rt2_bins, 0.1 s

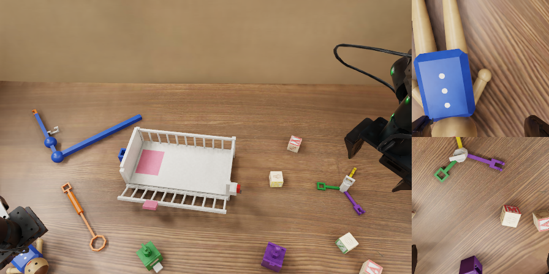R 324 -298 192, -1 2 -100, -75 -66 0, 91. L 193 411 79, 21 17 -96, 76 -64 5, 61. Camera 7 -5 703, 60 6 -80, 5 -100 -4

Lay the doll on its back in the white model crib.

0 128 128 128 128 128 128 0 126 130 128 128 129 131 86
